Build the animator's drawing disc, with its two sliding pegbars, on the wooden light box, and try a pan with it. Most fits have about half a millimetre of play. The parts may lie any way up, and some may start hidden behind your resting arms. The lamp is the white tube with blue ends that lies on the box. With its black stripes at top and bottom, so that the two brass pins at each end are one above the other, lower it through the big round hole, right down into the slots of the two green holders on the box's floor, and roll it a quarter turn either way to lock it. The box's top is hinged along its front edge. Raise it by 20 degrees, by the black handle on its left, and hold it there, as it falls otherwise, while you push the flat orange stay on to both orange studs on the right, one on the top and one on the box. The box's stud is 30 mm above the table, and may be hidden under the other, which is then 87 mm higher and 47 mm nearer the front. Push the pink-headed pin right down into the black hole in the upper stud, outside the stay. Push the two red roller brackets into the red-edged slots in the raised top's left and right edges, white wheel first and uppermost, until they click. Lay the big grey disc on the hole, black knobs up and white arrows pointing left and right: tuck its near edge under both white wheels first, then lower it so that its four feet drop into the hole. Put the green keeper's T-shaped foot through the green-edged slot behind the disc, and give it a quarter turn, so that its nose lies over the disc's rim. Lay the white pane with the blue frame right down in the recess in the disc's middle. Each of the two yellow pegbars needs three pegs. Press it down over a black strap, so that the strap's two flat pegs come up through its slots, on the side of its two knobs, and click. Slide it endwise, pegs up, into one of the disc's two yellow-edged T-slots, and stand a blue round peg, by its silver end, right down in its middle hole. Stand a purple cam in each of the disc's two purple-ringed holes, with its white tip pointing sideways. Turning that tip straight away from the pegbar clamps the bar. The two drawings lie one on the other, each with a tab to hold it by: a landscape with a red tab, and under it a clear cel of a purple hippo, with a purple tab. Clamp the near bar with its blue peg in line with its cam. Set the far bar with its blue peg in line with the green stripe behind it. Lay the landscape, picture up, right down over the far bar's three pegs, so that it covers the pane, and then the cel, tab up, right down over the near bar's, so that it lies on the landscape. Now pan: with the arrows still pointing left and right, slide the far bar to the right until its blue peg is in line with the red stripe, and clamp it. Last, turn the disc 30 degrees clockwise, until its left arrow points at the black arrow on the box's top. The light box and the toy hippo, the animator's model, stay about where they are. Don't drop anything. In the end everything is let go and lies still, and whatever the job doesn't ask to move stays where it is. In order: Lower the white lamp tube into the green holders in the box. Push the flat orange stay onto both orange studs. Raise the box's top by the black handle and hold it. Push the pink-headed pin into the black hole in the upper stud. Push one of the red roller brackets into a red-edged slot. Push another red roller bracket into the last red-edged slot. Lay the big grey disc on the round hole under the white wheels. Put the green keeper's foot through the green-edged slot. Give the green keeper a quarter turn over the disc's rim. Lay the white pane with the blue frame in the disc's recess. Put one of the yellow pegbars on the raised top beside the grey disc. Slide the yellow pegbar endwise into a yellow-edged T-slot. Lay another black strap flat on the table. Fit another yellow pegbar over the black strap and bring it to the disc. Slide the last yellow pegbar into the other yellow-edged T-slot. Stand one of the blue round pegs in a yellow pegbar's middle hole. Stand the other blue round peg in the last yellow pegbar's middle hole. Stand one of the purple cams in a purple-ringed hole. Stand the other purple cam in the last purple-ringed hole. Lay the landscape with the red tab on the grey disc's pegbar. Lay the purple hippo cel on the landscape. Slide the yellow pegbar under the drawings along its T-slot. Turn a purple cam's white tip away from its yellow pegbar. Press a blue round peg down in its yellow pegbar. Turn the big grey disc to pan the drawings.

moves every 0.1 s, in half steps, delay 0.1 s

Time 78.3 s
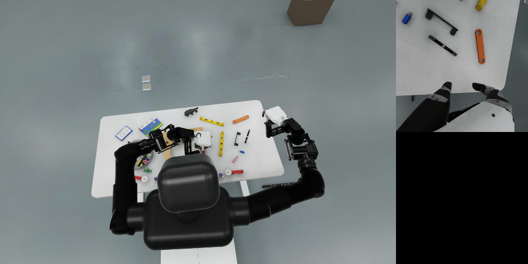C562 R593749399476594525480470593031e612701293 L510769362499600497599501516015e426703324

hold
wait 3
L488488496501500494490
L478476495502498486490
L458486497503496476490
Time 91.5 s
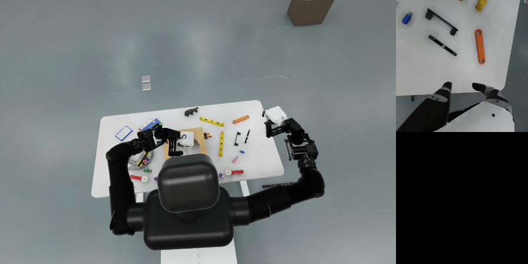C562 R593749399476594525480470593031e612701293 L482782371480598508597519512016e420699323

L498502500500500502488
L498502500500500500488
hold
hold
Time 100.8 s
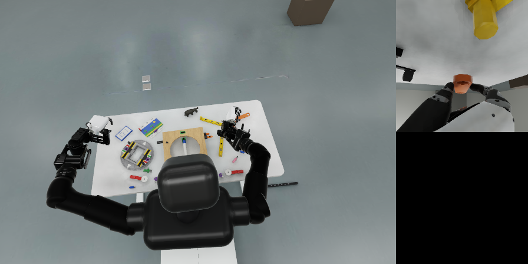C562 R565784424567568529461500592022e571716331 L381749386519594529513469594030e377692281

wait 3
L529508498495498491500
L557518493492496481500
L549518494494498485500
L549520492494500487500
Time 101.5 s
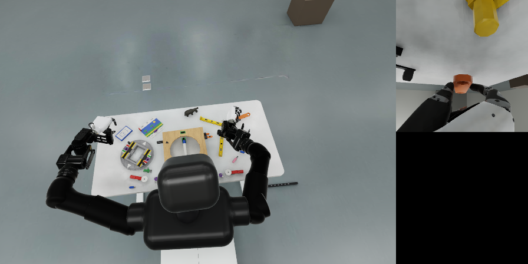C562 R565784424567568529461499592022e571716331 L387750385526593527508470595030e377692281

L564522492492498481500
L574528489489500478500
L547520492492500487500
L547518492494500487500
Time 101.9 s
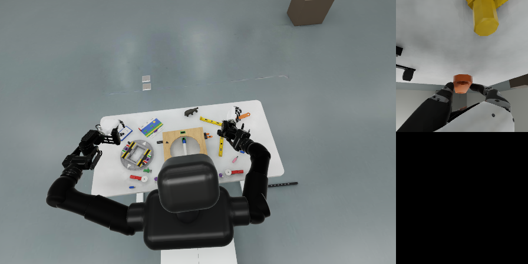C562 R565784424567568529461499592022e571716331 L398754384538590523503474597030e377693282

L562522492492498481500
L574528489491500479500
L549520492494500487500
L549518492494500487500
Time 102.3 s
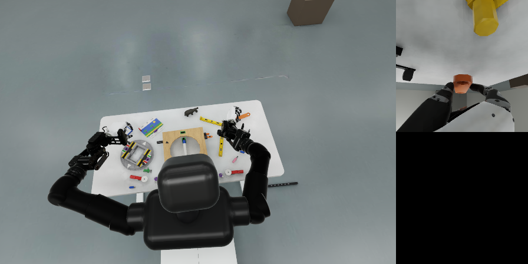C562 R565784424567568529461499592022e571716331 L409758383548585519499479598030e378694284

L564520492492498481500
L574528489491500477500
L549520492494500485500
L548520490494500487500
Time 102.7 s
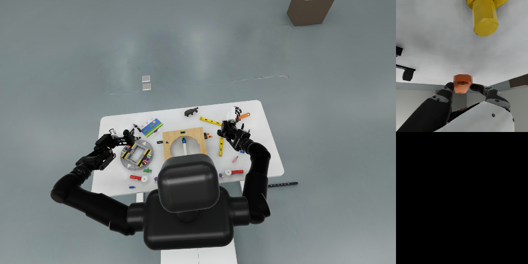C562 R565784424567568529461499592022e571716331 L419761381559579516494484599030e378696287

L564520490492498481500
L576528488491500479500
L550520490494500487500
L546518490494500487500
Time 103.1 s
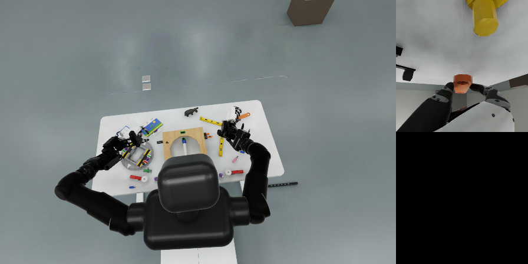C562 R565784424567568529461499592022e571716331 L430765380568572514491489599030e380699290

L551518493494498485500
L554520491492500485500
L543516491494502487500
L533512494497502492500
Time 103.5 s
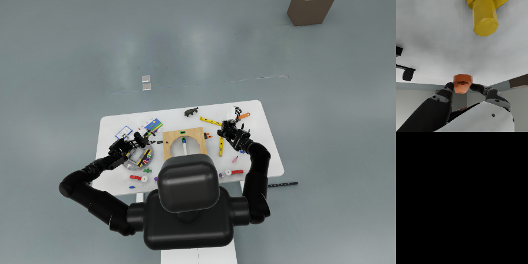C562 R565784424567568529461499592022e571716331 L439768379575565512489495599030e381702293

L519516496
L510520497
L506520499
L504518497
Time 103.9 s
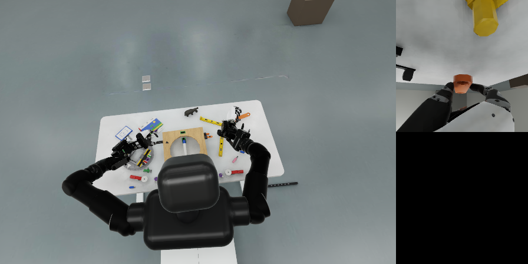C562 R565784424567568529461499592022e571716331 L442771379577563512489496599030e382704294

L504518497498500500500
L504518499
L504516499
L504510499e500514498
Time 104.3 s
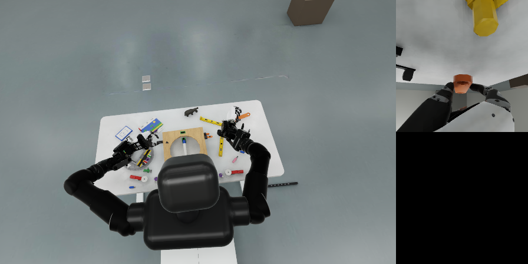C562 R565784424567568529461499592022e571716331 L442774379577563512488496599030e382706295

L504506497e499510496
L502504496
L502504498
hold
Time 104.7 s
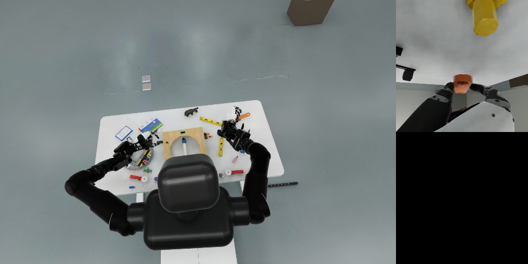C562 R565784424567568529461499592022e571716331 L443775378577563511488496599030e382708295

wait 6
L498506498
L496510498
L498512500
L498512500
L500508500
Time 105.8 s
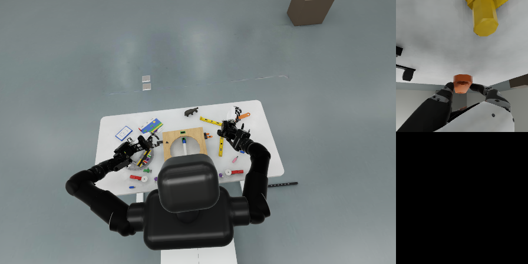C562 R565784424567568529461499592022e571716331 L442777378577563511489497599030e382708295

hold
hold
hold
hold
L500498500500500498471
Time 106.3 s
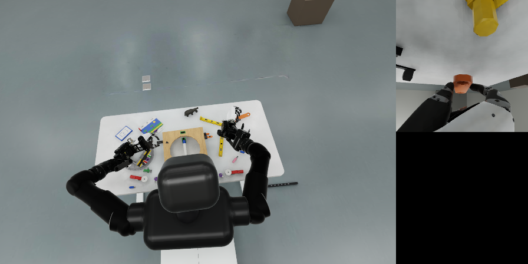C562 R565784424567568529461499592022e571716331 L442778378577563511489497599030e383709295

L500498500500500498471
L500500500500500500488
L500498500500500500488
L500498500500500500488
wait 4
L500486500504500501490
L500472498508500501490
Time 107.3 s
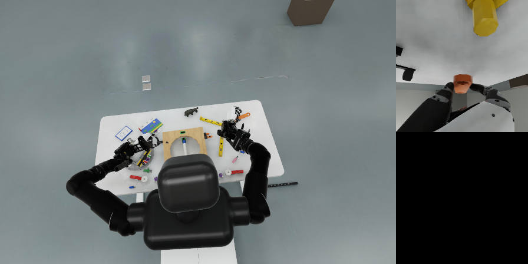C562 R565784424567568529461499592022e571716331 L442777378577563511489496599016e382709295

L500466498510500501490
L501466496510500501490
L501466494510500501490
L501466494510500501490
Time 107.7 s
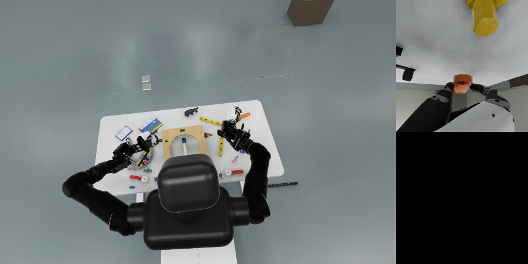C562 R565784424567568529461499592022e571716331 L442771377576563515489490599016e381706293

L501468492510500501490
L501468492510500501490
L501468490510500501490
L502468488510500501490
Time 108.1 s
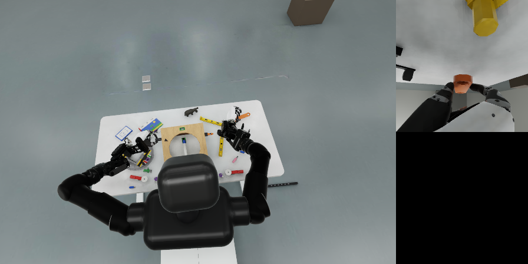C562 R565784424567568529461499592022e571716331 L443764376576562520489483598016e379704289

L501482492506500501490
L500494498
hold
hold
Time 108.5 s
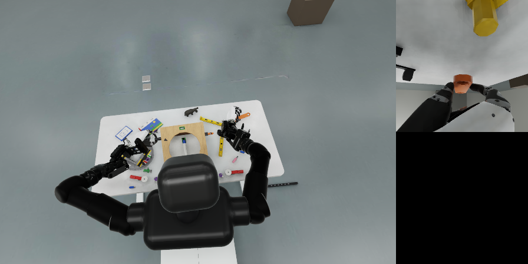C562 R565784424567568529461499592022e571715331 L443761374575562522489479597016e378702288

R496472498499500504490
R495442493499500506490
R495440493500500512490
R495456489500500516490
R496468485500498516490
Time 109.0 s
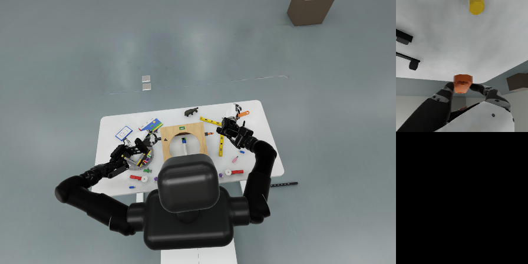C562 R562776422562573529460497592022e576709330 L443761374575562522489479597016e378702288

R496470485500498516490
R489466478501498526490
R479462473500498534490
R483464472500498534490
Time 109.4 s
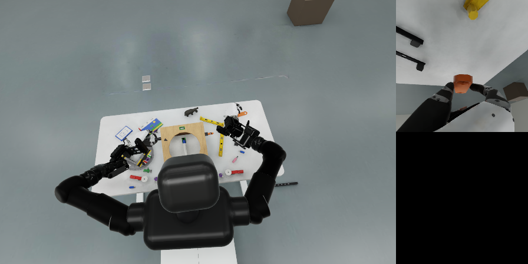C562 R557769418547583530460490591022e584705327 L443761374575562522489479597016e378702288

R484470470500496534490
R484478468497496536490
R484484468497498536490
R484488468498498534490
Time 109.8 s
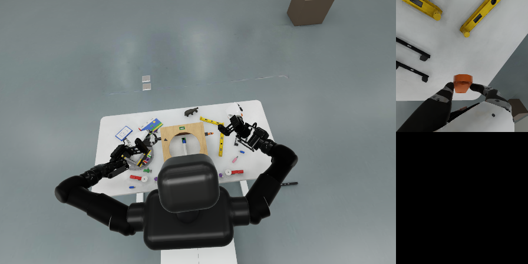C562 R551762413522593531461479590022e593702321 L443761374575562522489479597016e378702288

R482492465498498534490
R482494467498498534490
R482500467498496534490
R480504467497496536490
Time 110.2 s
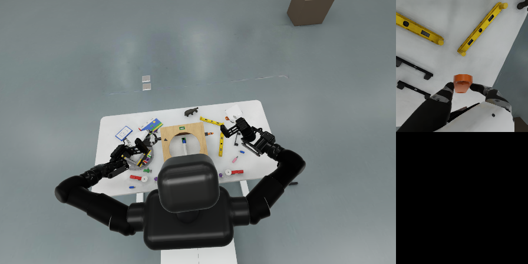C562 R545758407496595531465470589022e599703315 L443761374575562522489479597016e378702288

R480506465497498536490
R480512465498498534490
R480516465498496534490
R478520465495496536490
